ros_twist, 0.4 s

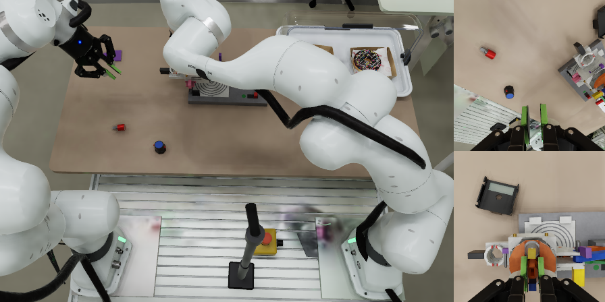R 532 141 149, 24 -4 -97, -3 -100 3, 16. L 403 356 232, -1 -42 -91, 78 -57 25, 18. Camera -208 25 1051, 42 1 -91, 2 -100 0

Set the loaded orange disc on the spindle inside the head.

right_twist: {linear: {x: -0.004, y: 0.001, z: -0.028}, angular: {x: -0.02, y: 0.00, z: 0.00}}
right_gripper: {position: 0.000}
left_twist: {linear: {x: 0.000, y: 0.000, z: 0.000}, angular: {x: 0.00, y: 0.00, z: 0.00}}
left_gripper: {position: 0.019}
